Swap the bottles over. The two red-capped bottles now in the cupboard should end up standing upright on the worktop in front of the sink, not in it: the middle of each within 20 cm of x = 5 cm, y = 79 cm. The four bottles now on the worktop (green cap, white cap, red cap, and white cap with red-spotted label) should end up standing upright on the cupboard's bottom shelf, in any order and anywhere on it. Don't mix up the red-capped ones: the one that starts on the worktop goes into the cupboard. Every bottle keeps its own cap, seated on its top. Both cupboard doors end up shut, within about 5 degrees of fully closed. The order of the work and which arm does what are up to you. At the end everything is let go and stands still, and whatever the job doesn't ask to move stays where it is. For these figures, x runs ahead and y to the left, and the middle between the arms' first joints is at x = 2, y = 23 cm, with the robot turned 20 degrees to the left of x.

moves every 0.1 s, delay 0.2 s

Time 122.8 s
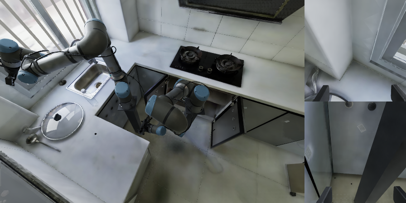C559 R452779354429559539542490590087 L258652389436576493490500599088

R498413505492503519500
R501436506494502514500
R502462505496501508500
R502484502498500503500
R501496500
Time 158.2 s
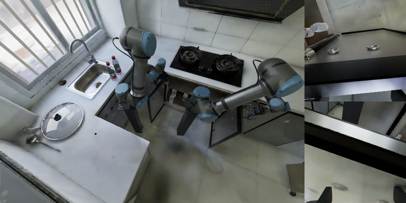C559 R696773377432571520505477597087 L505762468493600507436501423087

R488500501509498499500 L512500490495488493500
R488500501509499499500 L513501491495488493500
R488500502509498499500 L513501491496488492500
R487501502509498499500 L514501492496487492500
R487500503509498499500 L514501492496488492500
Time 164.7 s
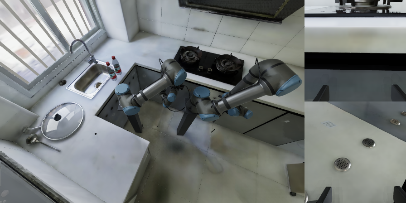C559 R664773423467545583436424516087 L561765472536531588593500462088

R498498495 L499496496
R498497496 L499496496
R498498496 L499497497
R499498496 L499497497
R499498496 L499497497
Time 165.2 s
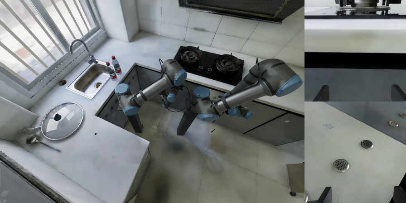C559 R663772421467545583436424516087 L560764470536531588593500462088

R499498497 L499497497
R499498497 L499498498
R498499497 L500498498
R499499497 L500497497
R498499497 L500497497
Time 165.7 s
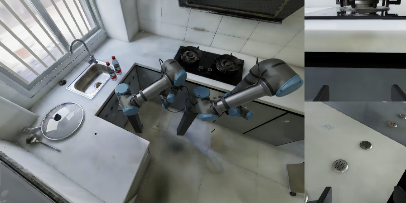C559 R662771420467545583436424516087 L560763469536531588593500462088

R499498497 L499497498
R499498497 L499498498
R499498497 L499498498
R499499497 L500498497
R499498497 L499497497
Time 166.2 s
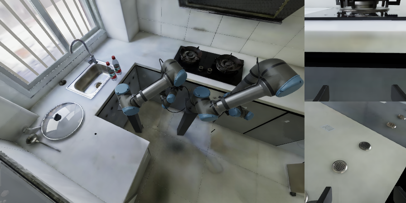C559 R662771419467545583436424516087 L559763468536531588593500462088

R499499498 L500498498
hold
hold
hold
hold
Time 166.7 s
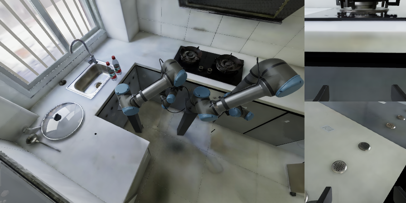C559 R662770418467545583436425516087 L559762467536531588593500462088

hold
hold
hold
hold
hold
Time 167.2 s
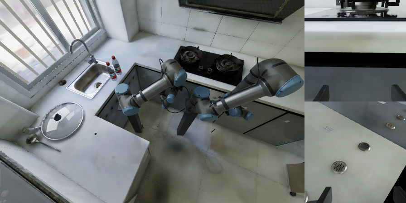C559 R661770418467545583436424516087 L559762467536530588593500462088

hold
hold
hold
hold
hold
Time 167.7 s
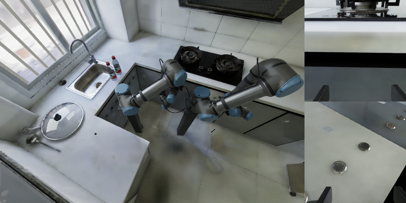C559 R661770418467545583436424516087 L559762467536530588593500463088

done
